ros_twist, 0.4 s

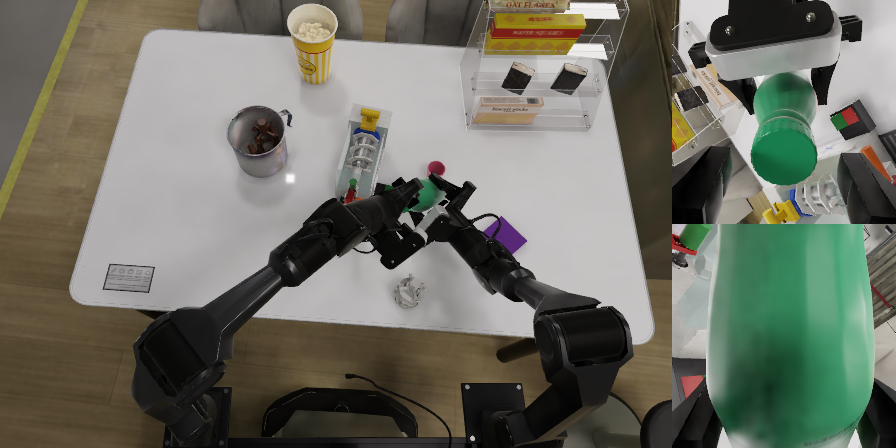R 435 -124 140, 81 54 -22, 52 -50 69, 62. L 356 -55 247, 51 -48 -71, -35 64 -68, 56. Camera 13 40 978, 38 1 -92, 6 -100 1

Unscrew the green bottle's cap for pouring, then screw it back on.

right_twist: {linear: {x: 0.000, y: 0.000, z: -0.001}, angular: {x: 0.00, y: 0.00, z: 0.00}}
right_gripper: {position: 0.051}
left_twist: {linear: {x: 0.016, y: -0.012, z: -0.049}, angular: {x: 0.04, y: 0.05, z: 0.02}}
left_gripper: {position: 0.056}
